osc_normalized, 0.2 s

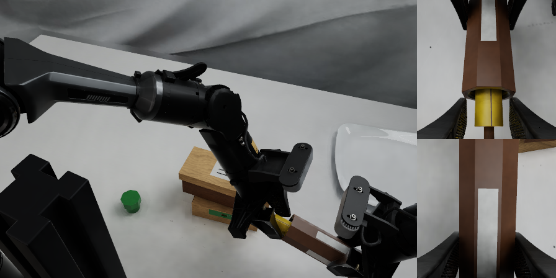R 199 -194 115, 6 45 -89, 99 -14 -1, 42. L 213 -93 131, -9 -54 -84, -99 15 1, 36. Camera -100 -86 616, 66 23 -72, 32 -95 0

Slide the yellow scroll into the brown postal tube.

[0.001, 0.002, 0.001, 0.000, 0.000, 0.000, 0.38, 0.018, 0.067, 0.054, -0.001, -0.009, 0.003, 0.27]
